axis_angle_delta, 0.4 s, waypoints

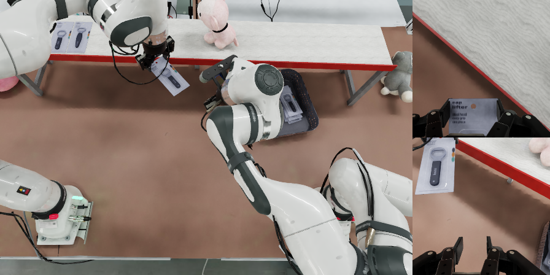R 303 -66 320, 41 29 -87, 59 -81 1, 40. L 444 139 326, 15 10 -98, 64 -77 2, 68. Camera -165 -25 1075, 40 -2 -92, 0 -100 2

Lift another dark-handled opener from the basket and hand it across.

right position: 5.9 -12.6 -10.6; rotation: 0.22 -0.07 -0.97 21.4; gripper: 4.0
left position: 9.4 10.5 1.2; rotation: 0.00 0.01 -1.00 18.3; gripper: 2.9
